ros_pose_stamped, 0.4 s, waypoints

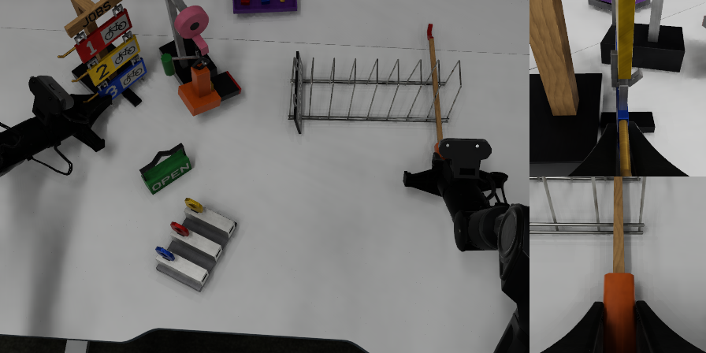R 464 -341 20, 79 3 -61, 4 -100 1, 20. L 532 279 42, 73 -61 -31, -65 -76 -1, 5. Camera 4 -54 954, 40 3 -92, 7 -100 0
right_pose: {position: {x: 0.4642, y: -0.3412, z: 0.0198}, orientation: {x: -0.896, y: -0.021, z: -0.443, w: 0.007}}
right_gripper: {position: 0.0197}
left_pose: {position: {x: 0.5320, y: 0.2785, z: 0.0418}, orientation: {x: 0.760, y: -0.281, z: 0.552, w: 0.198}}
left_gripper: {position: 0.0050}

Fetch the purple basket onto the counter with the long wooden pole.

right_pose: {position: {x: 0.4620, y: -0.3408, z: 0.0597}, orientation: {x: -0.898, y: -0.023, z: -0.440, w: 0.008}}
right_gripper: {position: 0.0000}
left_pose: {position: {x: 0.5320, y: 0.2777, z: 0.0428}, orientation: {x: 0.757, y: -0.282, z: 0.555, w: 0.197}}
left_gripper: {position: 0.0277}
